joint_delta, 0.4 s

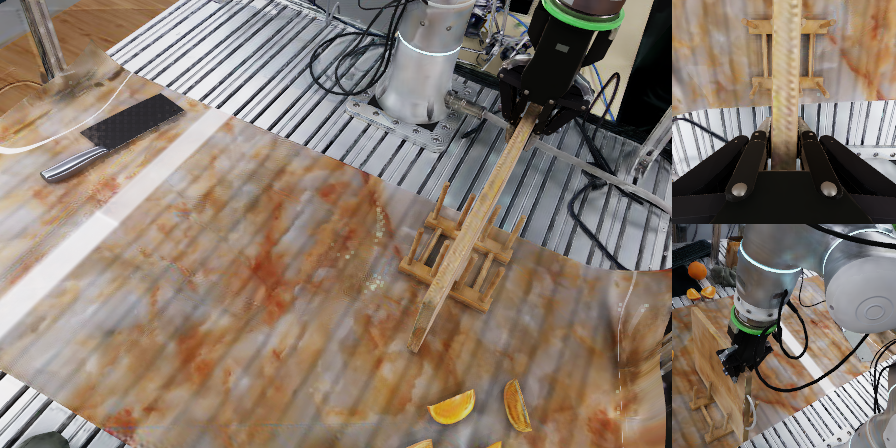R joints 41 19 13 130 4 23 53, 291 234 260, 3 1 -100, -1 -100 -1, 19. Camera 941 235 771, -58 -22 -79, -47 88 10

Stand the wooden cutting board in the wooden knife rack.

R510517529552526522523481
